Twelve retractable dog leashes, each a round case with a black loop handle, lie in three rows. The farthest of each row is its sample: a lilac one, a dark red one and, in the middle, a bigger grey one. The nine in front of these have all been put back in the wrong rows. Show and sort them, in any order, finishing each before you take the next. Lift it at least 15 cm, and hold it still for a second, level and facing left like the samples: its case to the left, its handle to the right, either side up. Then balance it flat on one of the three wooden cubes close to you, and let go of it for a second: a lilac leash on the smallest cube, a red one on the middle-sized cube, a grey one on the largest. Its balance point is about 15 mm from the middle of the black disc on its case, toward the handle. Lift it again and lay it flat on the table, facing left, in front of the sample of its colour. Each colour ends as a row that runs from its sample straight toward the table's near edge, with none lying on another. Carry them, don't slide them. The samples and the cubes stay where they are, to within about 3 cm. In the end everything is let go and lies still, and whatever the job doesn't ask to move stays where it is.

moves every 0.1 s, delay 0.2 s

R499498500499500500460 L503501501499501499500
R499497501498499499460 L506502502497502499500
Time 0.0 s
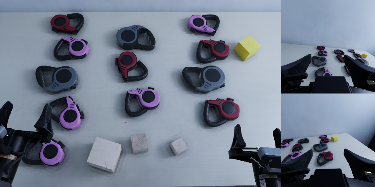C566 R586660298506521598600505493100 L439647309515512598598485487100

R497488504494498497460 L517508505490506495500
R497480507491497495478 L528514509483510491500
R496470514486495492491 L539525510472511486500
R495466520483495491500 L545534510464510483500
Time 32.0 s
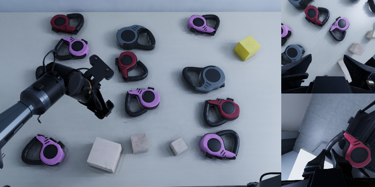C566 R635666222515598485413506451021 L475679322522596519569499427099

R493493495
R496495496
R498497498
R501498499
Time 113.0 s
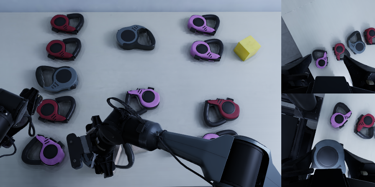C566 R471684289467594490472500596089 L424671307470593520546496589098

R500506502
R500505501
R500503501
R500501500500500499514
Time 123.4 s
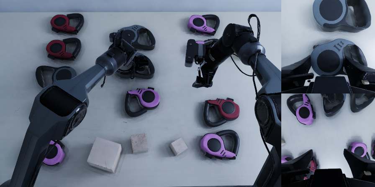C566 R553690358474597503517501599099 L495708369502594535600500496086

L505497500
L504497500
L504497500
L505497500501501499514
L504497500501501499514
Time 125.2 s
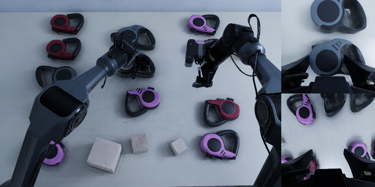C566 R553690358474597503517501599099 L497708369504593537600498495099

hold
L501497497
L502493495
L502480489499500500500
L502468483
R495500499 L496462482497496499500
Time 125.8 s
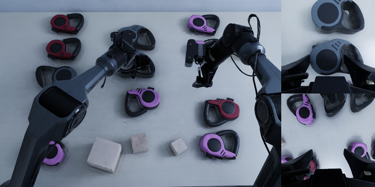C566 R553690358474597503517501599099 L497706369504593537600498495099

R490500498500498501500 L489462484497492498500
R471500491501492500500 L474475489495478495500
R452500484501487500500 L460488492493467493500
R431500473501481500500 L444499496491454490500
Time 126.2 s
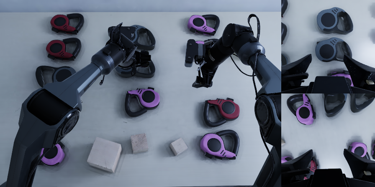C566 R552690358474597503516501599099 L496693365504593537600496499099

R421500466500478500500 L435503497490447489500
R429499464501479500500 L434504494490443489500
R439499466501482501500 L436503491491442489500
R461499478501488501500 L439503487492442489500
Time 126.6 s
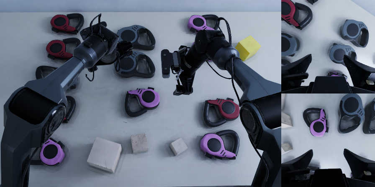C566 R530690349475597497495502600099 L480691365497595530588488546099

R477499486501493501500 L441503485492442490500
R489499494 L444503482493443491500
R494499497 L447502480493444492500
R497499499 L456502480493452494500
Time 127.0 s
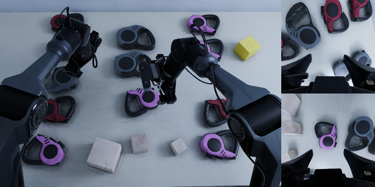C566 R518690342476597494481502598099 L459690365492598520540485590099

R497499499 L464502481494459495500
R496499499 L478502486495473497500
R497499499 L487502489496483498500
R497498499 L495502493497492499500
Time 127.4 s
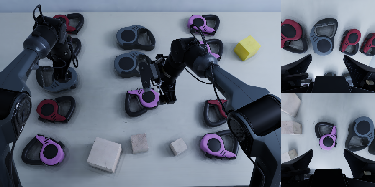C566 R517690342476597494481502598099 L444690361490599510489489599099

R498498500 L498502494497496499500
R499498500 L499502495497498500500
R500498500 L499502495
L499502495
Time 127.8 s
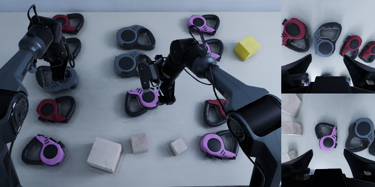C566 R517690341475597494480501598099 L442690360491599508480490597099

L499502496
L500502497
L500502498
L500502499
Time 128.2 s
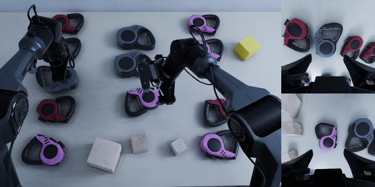C566 R517690341475597494480501598099 L442690360490599507479491597099

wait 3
R498504500
R497507500
R494520500
R491532499
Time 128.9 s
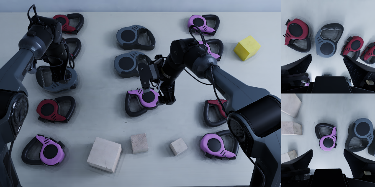C566 R517690341475597495480500598099 L442690359490599506479492597099

R490540499
R491543498
R493535498
R494529499
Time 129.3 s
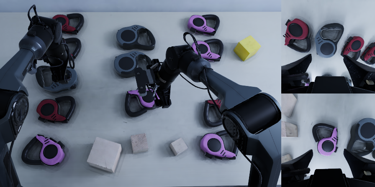C566 R514698341474597495480500598099 L442690359490599506479492597099

R496519499
R498513499
R500509499
R500508499
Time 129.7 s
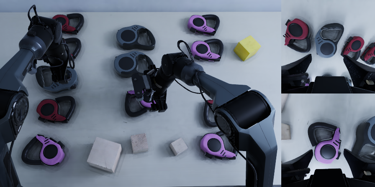C566 R512705341474597495480499598099 L442690359490599506479492597099

R501508499
R501507499
R500505499499500499460
R500503500499501500460
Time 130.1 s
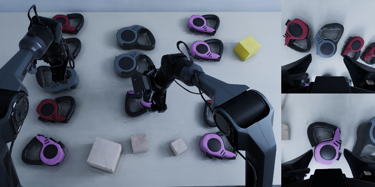C566 R512706341474597495480500598099 L442690359490599506479492597099

R500501500500501500460
R500501500500501500460
R500501500500501500460
R500501500500500500460
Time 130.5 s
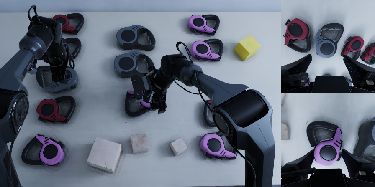C566 R512707340475597494480500598084 L442690359490599506479492597099

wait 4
R501497500
R502494500
R502481500
R503467500
R508456504500504499490
R514448508500508499490
R533452515500521498490
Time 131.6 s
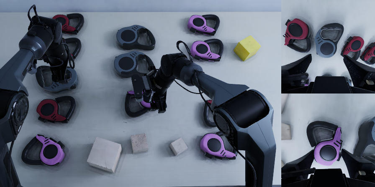C566 R512704340475597493481502598084 L442690359490599506479492597099

R553459522498532497490
R573466525497543495490
R585471523496550494490
R590473516496553495490
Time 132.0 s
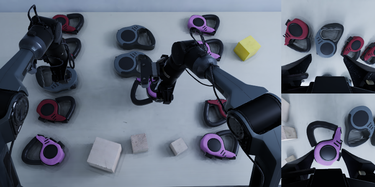C566 R522692345476597498505503600084 L442690359490599506479492597099

R592474511497555495490
R591474504497555496490
R591474498498555496490
R589474491498556496490
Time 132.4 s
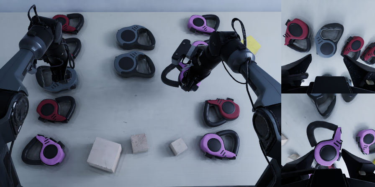C566 R552687351483598505560506579084 L442690359490599506479492597099

R588475485499556496490
R586475478500556496490
R584476473500556496490
R581476467501557497490
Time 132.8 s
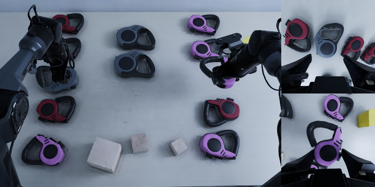C566 R585681346494599510598504520084 L442690359490599506479492597099

R578477462501557496490
R574478455502557496490
R571478451502557495490
R565478446503557495490
